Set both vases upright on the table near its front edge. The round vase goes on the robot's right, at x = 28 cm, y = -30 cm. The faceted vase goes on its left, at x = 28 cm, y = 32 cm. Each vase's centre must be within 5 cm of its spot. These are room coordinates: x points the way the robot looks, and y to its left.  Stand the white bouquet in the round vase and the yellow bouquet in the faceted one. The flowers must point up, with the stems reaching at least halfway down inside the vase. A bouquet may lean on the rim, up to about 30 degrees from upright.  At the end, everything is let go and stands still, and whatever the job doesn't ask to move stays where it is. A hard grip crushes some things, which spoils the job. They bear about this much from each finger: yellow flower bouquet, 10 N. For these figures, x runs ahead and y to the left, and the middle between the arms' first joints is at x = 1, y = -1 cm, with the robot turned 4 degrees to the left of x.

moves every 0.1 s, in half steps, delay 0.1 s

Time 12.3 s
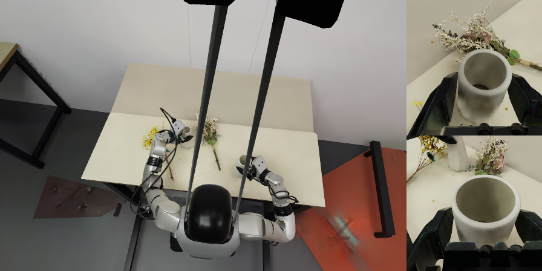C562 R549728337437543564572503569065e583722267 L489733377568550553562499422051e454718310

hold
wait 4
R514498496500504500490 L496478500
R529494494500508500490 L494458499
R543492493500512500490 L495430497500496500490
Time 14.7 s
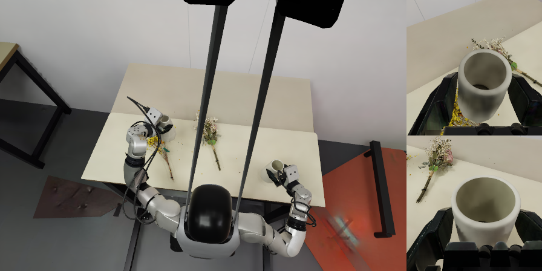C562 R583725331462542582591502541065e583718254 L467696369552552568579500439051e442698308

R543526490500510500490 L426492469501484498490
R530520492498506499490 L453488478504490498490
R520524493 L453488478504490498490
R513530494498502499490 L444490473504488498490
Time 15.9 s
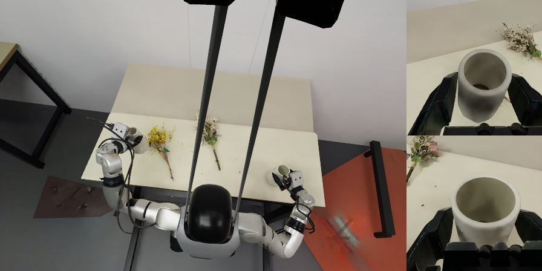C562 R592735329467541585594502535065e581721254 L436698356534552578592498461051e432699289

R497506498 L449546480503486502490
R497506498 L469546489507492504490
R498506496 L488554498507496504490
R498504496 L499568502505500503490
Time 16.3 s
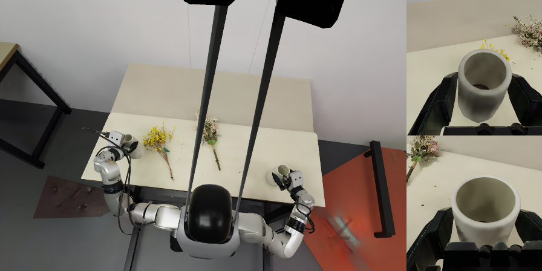C562 R592735329467541585594502535065e581721254 L430709353530551580594496467051e432707286

R498504496 L497540501503500506490
R498504496 L499538502503500506490
R498504496 L499544502503500506490
R498504496 L500554500
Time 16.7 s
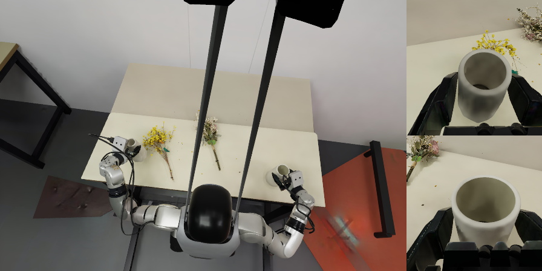C562 R592735329467541585594502535065e581721254 L431719353530550581594497467051e434715284

R498504496 L500544500
R498504496 L500534500
R497502498 L500528500
R498504499 L500524500
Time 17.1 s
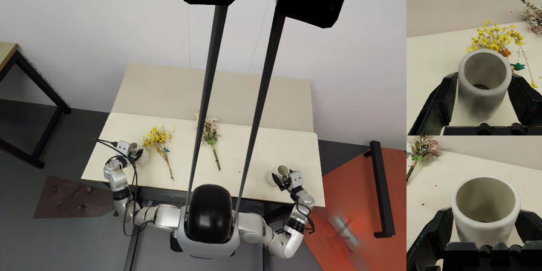C562 R592735329467541585593502536065e581721253 L431727353529550582595498468051e436721282

L497520501
L498518499
L498518499
L499518497
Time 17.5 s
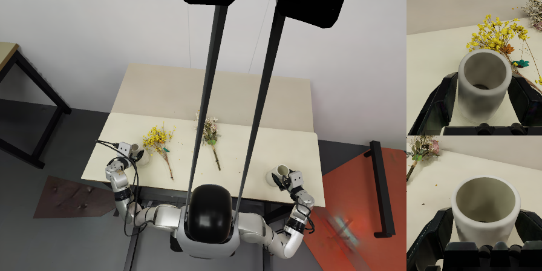C562 R591735329467541585593502536065e581721253 L431730354529550582595498468051e437722281

L498518499
L498512499
L498506499
hold
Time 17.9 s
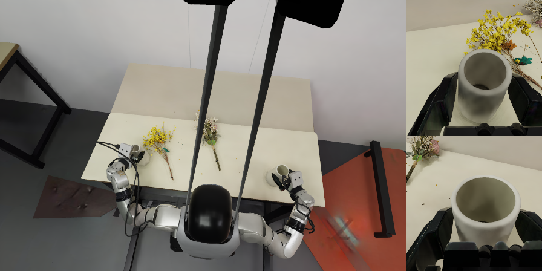C562 R591735329467541585593502536065e581721253 L431733354529550582595498468051e438724281

hold
hold
hold
hold
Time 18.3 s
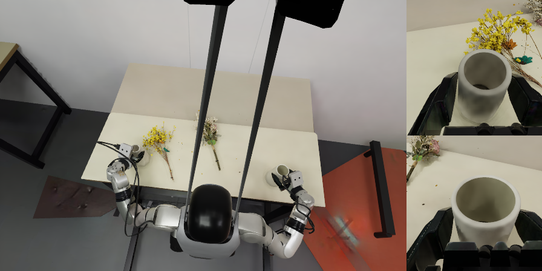C562 R591735329467541585593502536065e581721253 L431733354529550582595499467051e438723280

R501502498498502499518 L498500499500500500531
R501502498498502499518 L498500499500500500531
R501500498500500500514 L498502499498500499523
R500496500 L499502497498500499505
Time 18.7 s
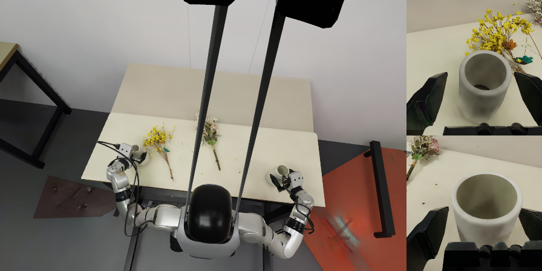C562 R591736329467542585593503535080e581722253 L431733354529550582594500467079e438723280

R500496500
R500496500
R502496501
R502472497 L495498481
R504448493 L488494465
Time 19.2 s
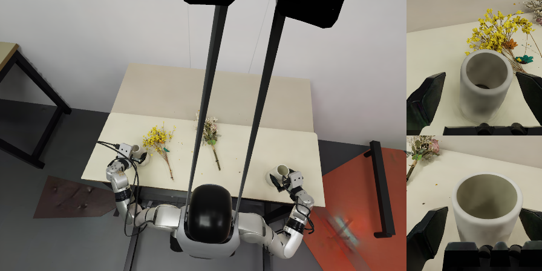C562 R591736329467542585593503535081e581721253 L430733353529550581594500467081e438723279

R488424500499500497500 L486488448499494497500
R473416510 L490482441502490497500
R468428512498500499500 L494480446502490497500
R455456523495500501500 L504482465502486497500
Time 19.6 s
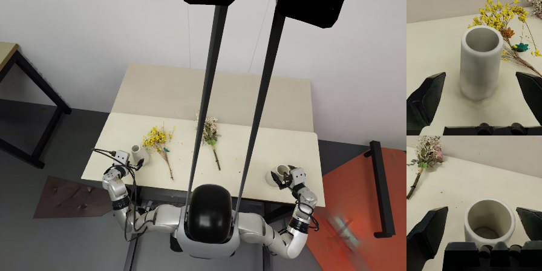C562 R589725329467543584593502536081e584717254 L428732344526552582596500470081e438724273

R442482533493502500500 L514486483500480496500
R429500540491500500500 L521494487499476495500
R449506524491500500500 L515498490498482496500
R449510524490500501500 L517500494498482496500
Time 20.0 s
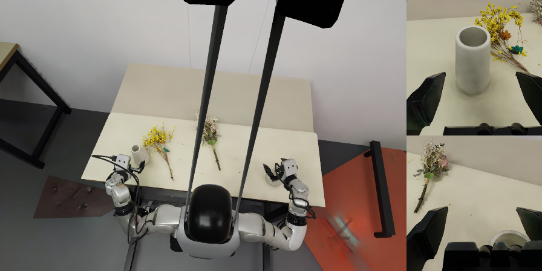C562 R580721336467545583594503535081e585717261 L430729340518551584598498480081e440726271

R444512530488500500500 L520502498498480496500
R427512539488498500500 L527504497497476494500
R450516522489500499500 L518506497496484495500
R450520520488500498496 L521510496494484494500
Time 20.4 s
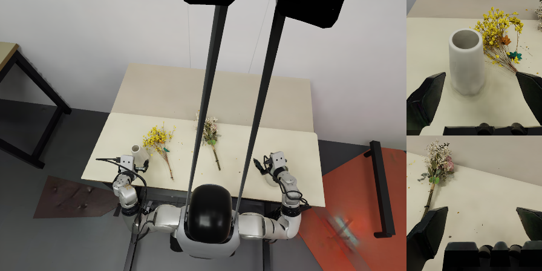C562 R571721341467548581594505535081e585719269 L433728340510550586600497491081e442729273

R445522524487500499500 L524516498492482493500
R428522533485498498500e474510573 L533516498493478492500
R452524519486500497500e487500543 L532512497493486492500e488488484
R450530515485498498492 L543512497494490487492
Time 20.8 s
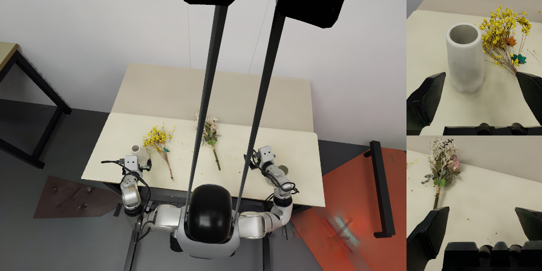C562 R560724347468554578594507534078e580722281 L436730340497552585600496505081e444731275

R441532519484500500492 L547514499496488484492
R429530528484498500500 L548520500494484483495
R454526515486498497500e475502536 L539520497492492486500
R458532513486500497489e482498524 L542524499493494484490e497498473
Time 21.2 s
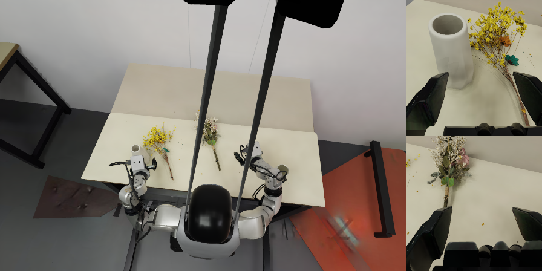C562 R549729351467560573594510533071e573724291 L442732340492554584598491515074e445732275

R444534517485500498489 L544532500494490483490e501500470
R424536524483498502494 L551534504493486480494
R450524515487498499500 L541520505497492485500
R455528514486498497489e488490521 L540528502496494484487
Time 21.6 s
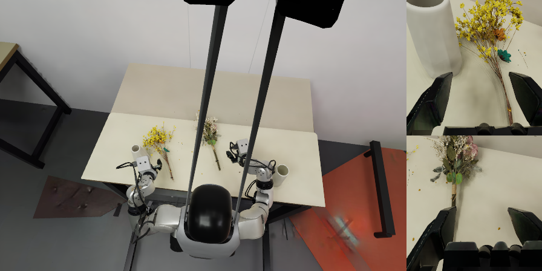C562 R540735354468566567594513532061e568725296 L448736340491557581596483523064e446733272

R450530515488498498489e490488522 L541534501494494483487
R439530518487498499494 L541536501494492483493e525518496
R447526516488500500500 L534530501494492487500e517512494
R457520515491500500492 L530526501495494488490
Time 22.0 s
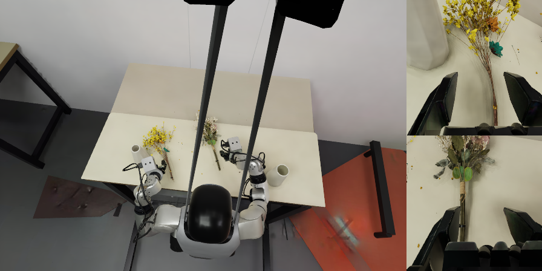C562 R532741356468573561594516531051e564724299 L454741340492560580593475528052e450736272

R471514514494500499492e493486517 L525522501497496489490
R474508513497500498495e498484515 L522518499496498491495
R476504509 L521514500497500494500
R474502508499498502500 L519514499497500494500
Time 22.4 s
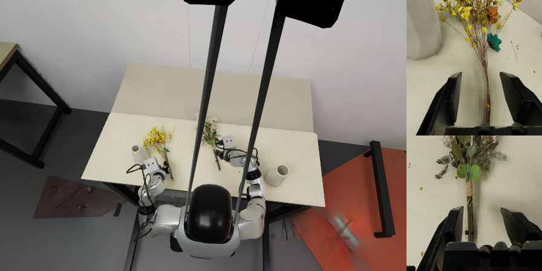C562 R527745358470576557594516529043e562723302 L457744340493562578590470532043e453737271

R475500507499498502500 L516514500499500495500
R479498509 L516514500499500495500
R481498510500498500500 L516512500497500494500
R485496510 L516512500497500494500
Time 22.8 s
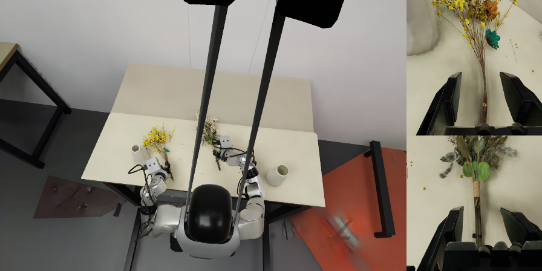C562 R524747358469578555594518528043e560722303 L458745341494562578589468533043e455738271

R488492509 L514508499
R492490507 L512508500
R492488507 L508506498
R493488505 L508506498
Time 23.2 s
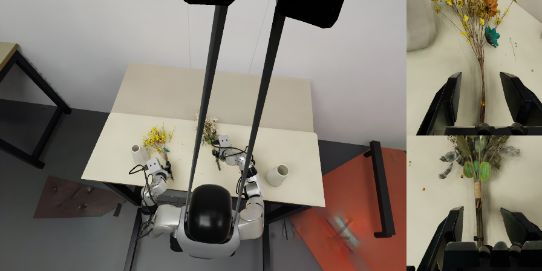C562 R523748359469578554594518528043e559722303 L459746341494563578588467534043e455739271

R493486505 L510504499
R493486505 L508504498
R493488505 L508506498
R493488505 L510504499
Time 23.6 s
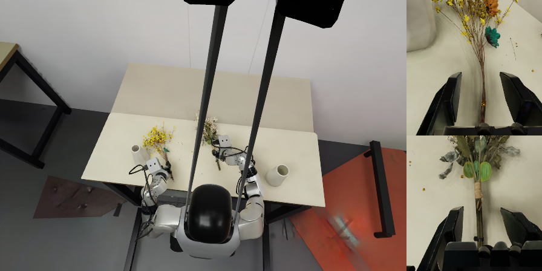C562 R523748359469578554594518528043e559722303 L459746341494563577588467534043e455739271

R493486505 L510504499
R493486505 L510504499
R493488505 L510504499
R493488505 L510504499
R494486506 L507504500
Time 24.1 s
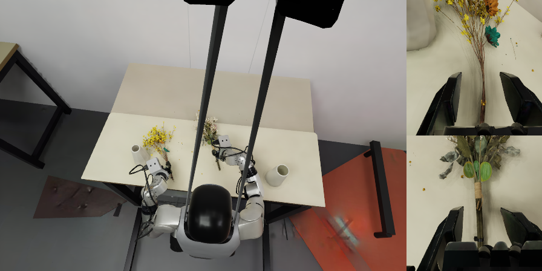C562 R523748359469578554594518528043e559722303 L459746341494563577588467534043e456739271

R493486505 L504502500
R493488505 L504502500
R494488506 L504502500
R494488506 L504502500
R493486505 L504502500
R493486505 L503502499
R494486506 L503502499
R494486506
R493486505
R494488506
R494488506
R494486506
R488496514 L502510508
R485506522 L500516516
R481514529503500499494 L496522523501496503492
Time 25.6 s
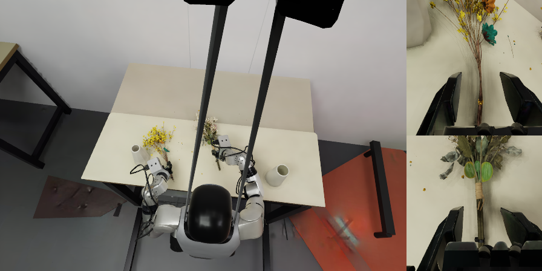C562 R523749359469578554594518528043e559722304 L460747341496563577588466533043e456739271

R482514527503500499494 L496522523501496503492
R483512525 L495520520499496502495
R489504519 L495512513
R488498516505498499500 L496508511499498502495
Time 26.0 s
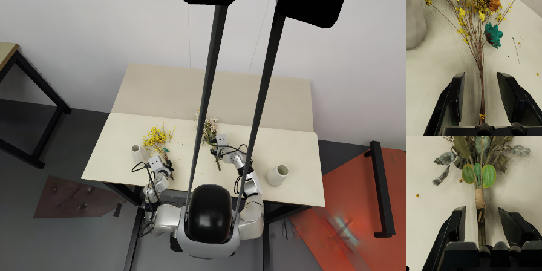C562 R521754362469579553594518527038e557721305 L460751345495564577588466534035e458740273

R488496516507496500500 L498508512502498501495
R487498518506496501500 L498508512
R487498518 L498508512
R487498518 L498508512
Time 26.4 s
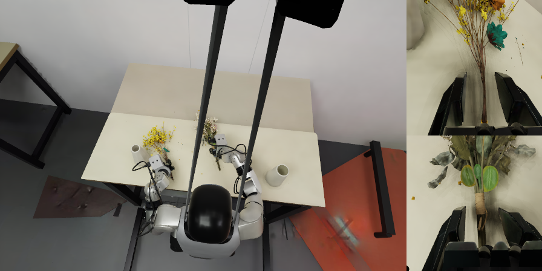C562 R520756364469579553594518528038e556721306 L460753347494564577587466535031e458740274

R487496515 L498506512501498503500
R491494511 L498502508
R493492508 L500500504
R494492503
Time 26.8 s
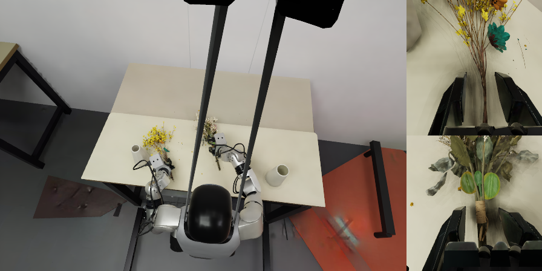C562 R519756366468578554594519528038e555720306 L460754348494564577588467535031e459740275

R494492503
R494492503
R494494503
R494492503
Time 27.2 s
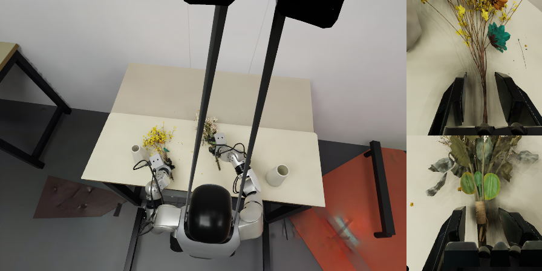C562 R519756366468578554594519528038e555720306 L460754348493564577588467535031e459740275

R494492503
R495492501
R495492501
R495492501
R495492501
R495492501
R495494501
R494494503
R495494504
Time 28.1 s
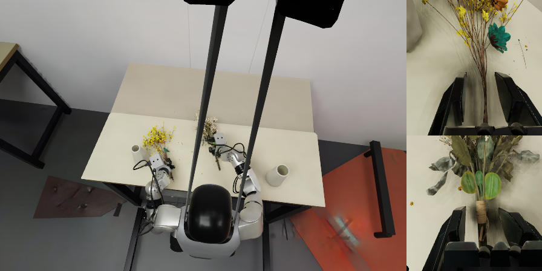C562 R519756366469578554594518529038e555720307 L460754348493564577588467535031e459740275

R495494504
R498494503
R498494503
R498494503
R498494503
R498494503
R500494504
R500494504
R500496504
R501496503
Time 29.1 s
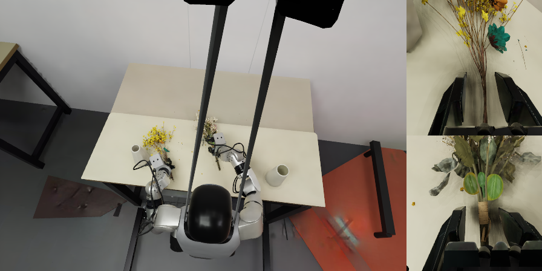C562 R519756366468578554594518529038e555720307 L460754348493563577588467535031e459740275

R501498503
hold
R501498503500502500463 L500500500500500500478
R501498503500502500463 L500500500500500500478
R501498503500502500478 L500500500500500500489
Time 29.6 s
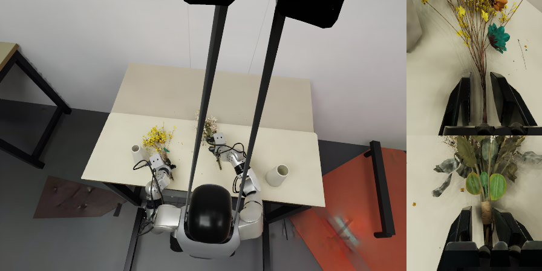C562 R518756366468578554594518529017e555720307 L460754348493563577588467535014e459740275

R501498503500500500489
R502498501500500500490
R502500501500502500490
R510486499508502502491 L497482501506500501500
R517470494515504502491 L497462501514502503500
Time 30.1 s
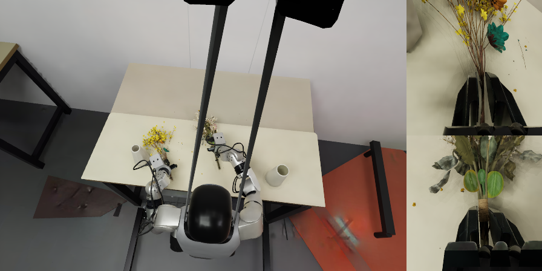C562 R519756366469578555594517529010e556720306 L460753348493563577588467535008e459740275

R531444490528506504491 L492434502526504508500
R537422487537508507491 L489416503532506512500
R545410482543508509491 L484408507539506513500
R546402480546508508491 L483406509540506514500
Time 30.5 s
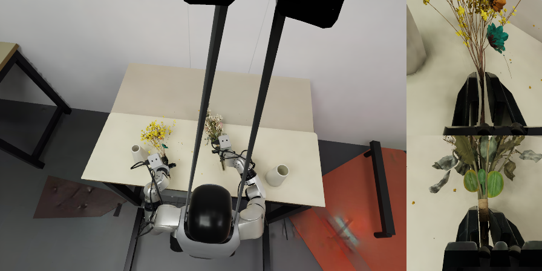C562 R525748363471568567595513528010e562724300 L459742349492550586590467527008e457739274

R553400480546508508491 L475410511540504514500
R560400476546508508491 L471410514539504516500
R569400472546508508491 L469414514539504516500
R572398470548508509491 L466414515539504516500
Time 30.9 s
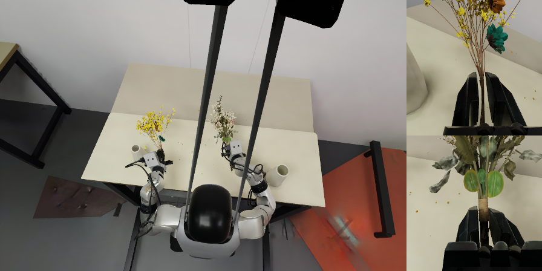C562 R534735360474551582596508526010e570726292 L457728351494530595594469516008e453738273

R578396469548508509491 L465414517539504516500
R581394470549510507491 L463414516538502515500
R584392470550510505491 L461418517539502513500
R585392468550512505491 L461418517540502514500
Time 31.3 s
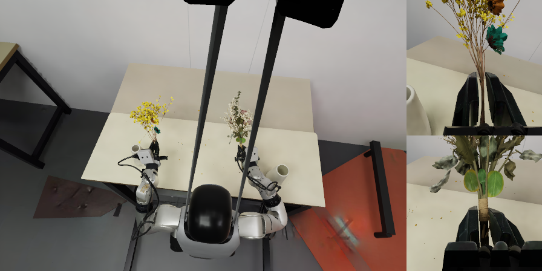C562 R549719353476524594597507524010e579724277 L452712354497503600597475503008e449735274

R591396467549512503491 L455422514540502514500
R594400464549512503491 L453426510539502516500
R592418465545512502491 L450440506536502514500
R586434466540512502491 L452452503532500513500
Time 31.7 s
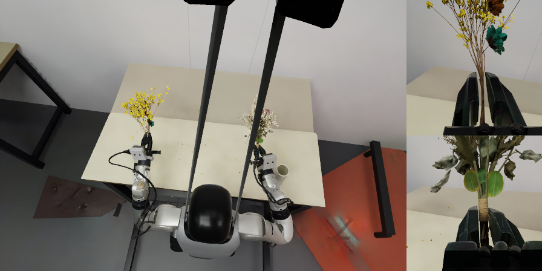C562 R562703347480498598598505520010e581724265 L447699357502479598598483494008e447734277

R580452470532510500491 L456460500528500511500
R581464468531510499491 L454466497526500510500
R579474467528510500491 L452472496525500509500
R575482469523510500491 L455478495523500508500
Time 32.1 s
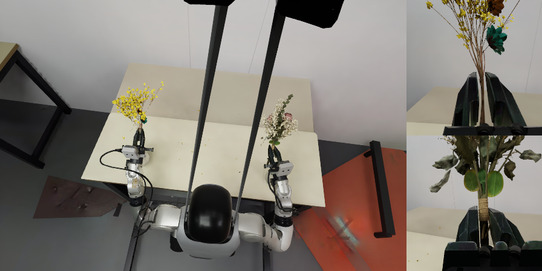C562 R575695342485477596599503517010e579726259 L441692357507463593599490489008e447733279

R561486475519508499491 L462482494518498508500
R551494479514506499491 L466486495515498506500
R543500481510506499491 L469490494513498505500
R538500482507506500491 L472492493511498504500
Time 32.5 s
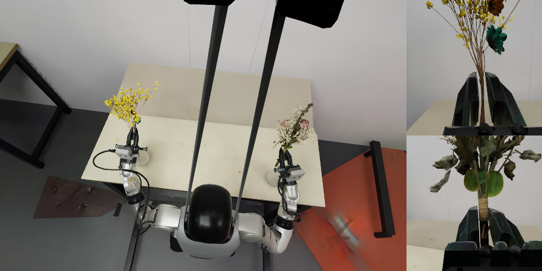C562 R584692338488466593599503514010e576728257 L435690357509453588599494487008e447733280

R532502484505506499491 L476492493509498505500
R529502486504504500491 L478494494507498504500
R526504487504504500491 L480494495507498504500
R525504489 L480492495507498504500
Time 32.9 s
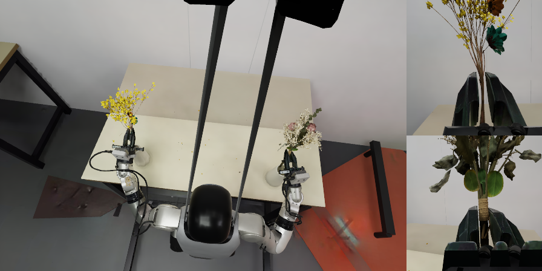C562 R588692336489461592599502513010e575729257 L433690356511449586599497486008e447733282

R523502488504504500491 L482492495507498504500
R521502491 L484492496505498503500
R516500493 L489494496
R510502494 L490496497
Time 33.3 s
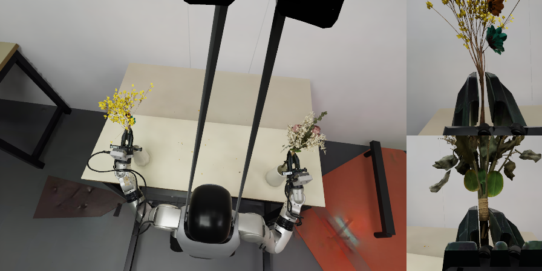C562 R591692335490459591599503512010e575729257 L431689356512447584599499485008e447732282

R507502495 L492494498
R507502495 L492496498
R506502497 L492494498
R507502495 L492494498
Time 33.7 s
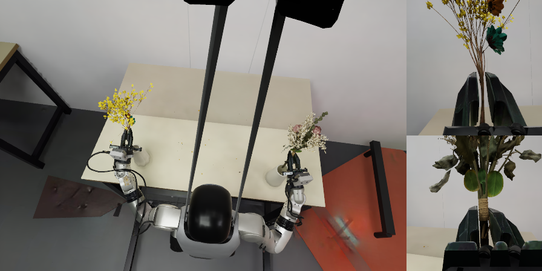C562 R591692335490459591599503512010e575729257 L431689356512447584599499486008e447732283

R506502497 L492494498
R506502497 L492494498
R506504497 L493494496
R506504497 L493494496
R506502497 L493494496
R506504497 L494496499
R506504497 L494496499
R506504497 L495496497
R506502497 L497496498
R505502496 L497496498
R505502496 L497498498
R504502498 L497498498
R504502498 L497496498
R504500498 L496498500
R504500498 L496498500
R504502498 L496498500
R504502498 L497498498
R504502498 L497496498
R504502498 L497496498
R506514494 L500504500503498499500
R508528491499502497491 L503510502505498496500
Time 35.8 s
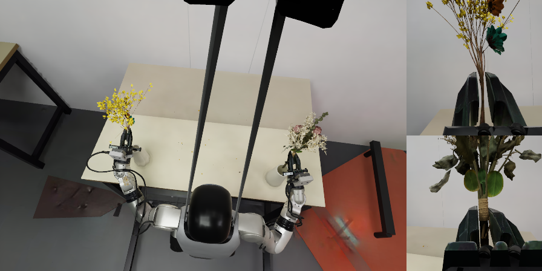C562 R591692334491459591599502512010e574729257 L430689355511446584599499486008e447732283

R507544488 L505522503505498496500
R504556489 L504532505505498496500
R501566489 L502548501
R499570490 L499560497
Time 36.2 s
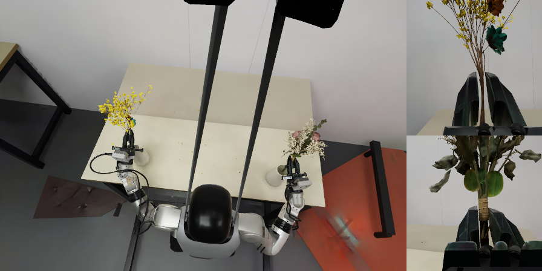C562 R593698332491458590599502510010e572731255 L431692356509444582599496487008e449734283

R499568490 L495562493
R498558492 L496558491
R497546494 L496550491
R495532497 L497536494
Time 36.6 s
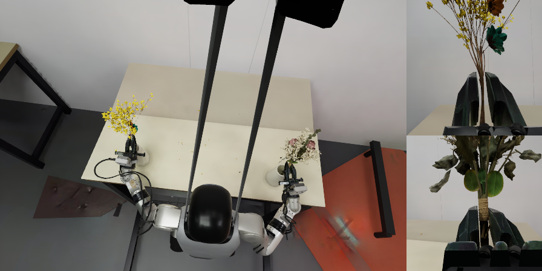C562 R593710330492458591599502510010e567734255 L431703355508443582599496487008e453737282

R495526497 L497528494
R494522499 L496526495
R496522500 L496524495
R496520500 L496520495
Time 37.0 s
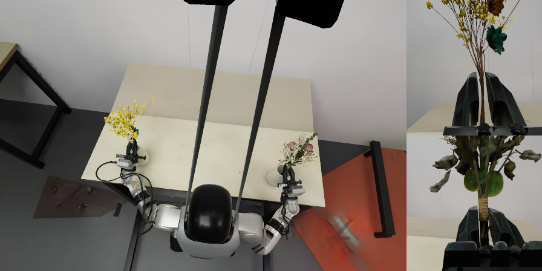C562 R593714329492459591600502510010e565735256 L430708354509443582599496487008e454738282

R496518500 L498516496
R494518499 L498516496
R494518499 L498516496
R496516500 L498514496
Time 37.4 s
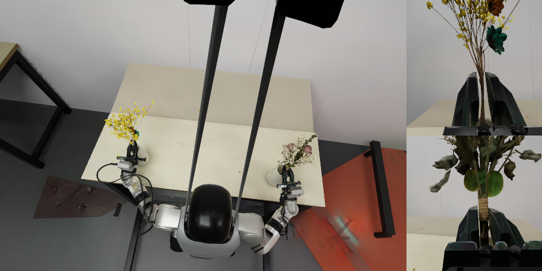C562 R593717329491458591599501510010e564736256 L430712353509443582599497487008e455738282

R496510500 L498506499
R495506501
R495504501
R495504501
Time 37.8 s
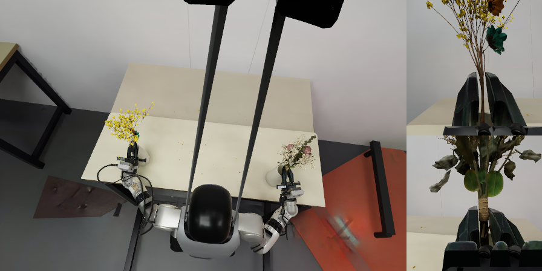C562 R593718329491458591599501510010e564736256 L430713353509443582599497487008e455738282

R495504501
R495504501
R495504501
hold
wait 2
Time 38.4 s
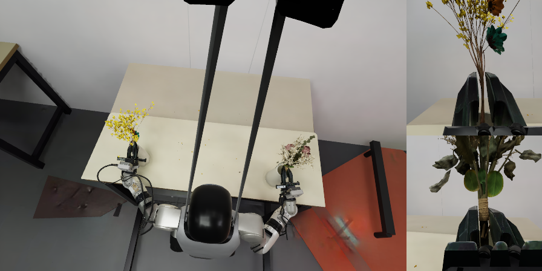C562 R593718329491459591599502511010e564736256 L430713353509443582599497487008e455738282

hold
R500500500501500498514 L500500500500500500506
R500500500501500498508 L500500500500502500506
R500500500500500500505
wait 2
